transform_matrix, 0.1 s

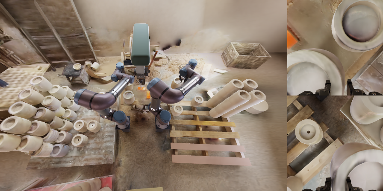R 402 -470 435, -1 1 -100, 71 71 0, 25. L 430 226 370, 0 1 -100, -71 70 0, 28. Camera -356 -5 1403, 52 -1 -86, 0 -100 0
right matrix: -0.709 0.706 -0.005 0.402 0.706 0.709 0.006 -0.470 0.008 0.001 -1.000 0.435; gripper: 0.025
left matrix: -0.703 -0.711 0.004 0.430 -0.711 0.703 0.007 0.226 -0.008 0.002 -1.000 0.370; gripper: 0.028

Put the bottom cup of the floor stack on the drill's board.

right matrix: -0.709 0.705 -0.003 0.399 0.705 0.709 0.003 -0.465 0.004 0.000 -1.000 0.442; gripper: 0.000
left gripper: 0.000
